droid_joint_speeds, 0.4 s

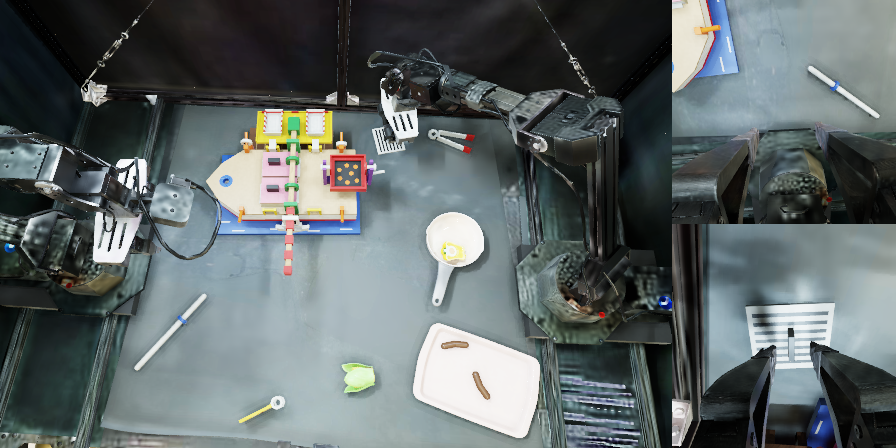R joints -46 34 -10 1 65 121, 344 -114 25, 0 0 -100, -97 -24 0, 26. L joints -1 -37 33 1 84 -1, 9 276 236, 0 -17 -99, -100 0 0, 45. Camera -208 -18 899, 35 2 -94, 6 -100 0

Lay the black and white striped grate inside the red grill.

[0.00, 0.03, -0.03, 0.00, -0.02, 0.00, 0.57, 0.00, 0.00, 0.00, 0.00, 0.00, 0.00, 0.28]
